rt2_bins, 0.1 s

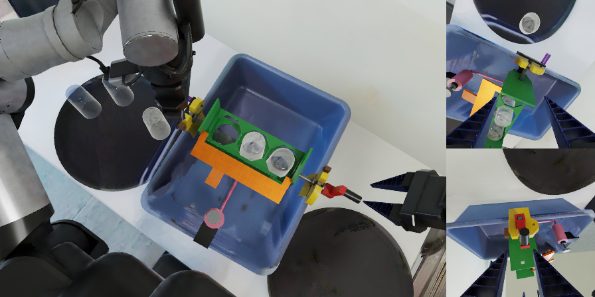R 440 -182 270, -10 50 -86, -99 -7 7, 39. L 372 249 324, 2 1 -100, 85 52 2, 73. Camera 190 22 935, 23 16 -96, 57 -82 0

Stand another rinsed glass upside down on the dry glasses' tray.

0 128 128 128 128 128 128 157 131 121 126 128 128 125 73
